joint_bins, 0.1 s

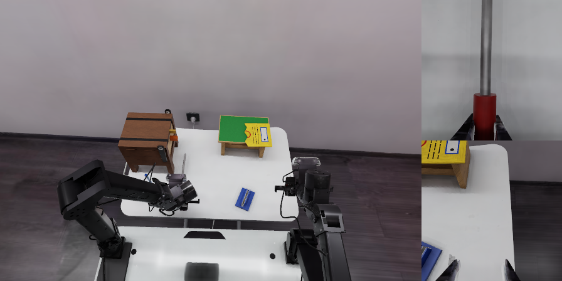R joints 0 25 32 -49 0 0, 200 -306 229, 74 -1 -68, -1 -100 1, 33. L joints -59 92 35 -19 -22 -57, 183 107 55, 39 0 -92, -1 -100 0, 17. Camera -185 -49 1007, 57 4 -82, 3 -100 -2

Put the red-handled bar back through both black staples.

128 128 128 128 128 128 98 116 112 132 107 124 118 0
